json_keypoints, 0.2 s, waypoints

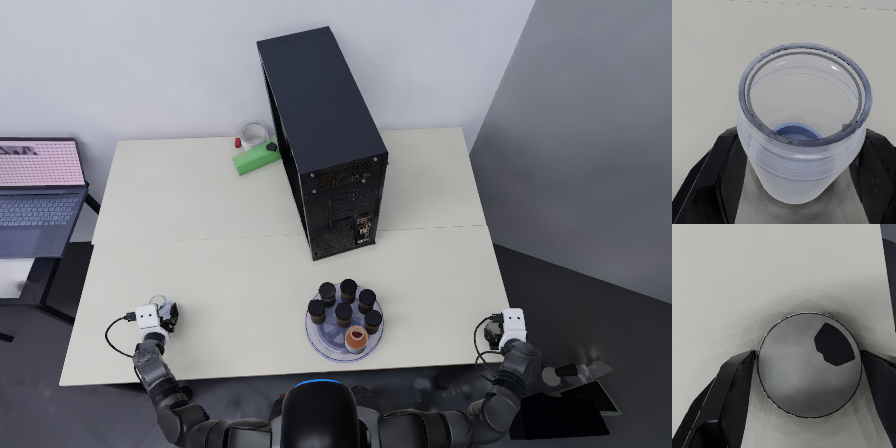R 230 -460 15, 57 -5 -82, -8 -100 0, 55. L 342 424 45, 88 9 -47, 10 -100 0, 52. Camera -9 -25 1117, 47 -2 -88, -6 -100 -1
{"right": {"points": [161.0, -453.9, 113.2, 232.8, -422.6, 14.9, 226.8, -496.9, 15.1]}, "left": {"points": [236.8, 413.3, 101.3, 345.8, 387.5, 45.2, 338.9, 459.5, 45.2]}}

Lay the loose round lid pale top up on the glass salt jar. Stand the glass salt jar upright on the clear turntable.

{"right": {"points": [160.3, -454.4, 114.2, 230.5, -444.2, 15.9, 227.6, -477.3, 16.0]}, "left": {"points": [236.5, 413.2, 101.3, 343.6, 407.7, 45.2, 340.5, 439.4, 45.2]}}
